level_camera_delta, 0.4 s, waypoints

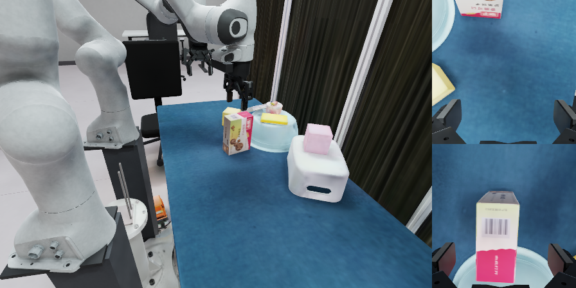R 77 307 775, 0 100 1, -49 0 87, 85. L -60 249 953, 9 94 -34, -86 -10 -49, 85. Camera 501, 1 52 85, 100 -1 0

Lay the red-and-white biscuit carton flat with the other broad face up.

R504505504499500501501 L502500500500499500499
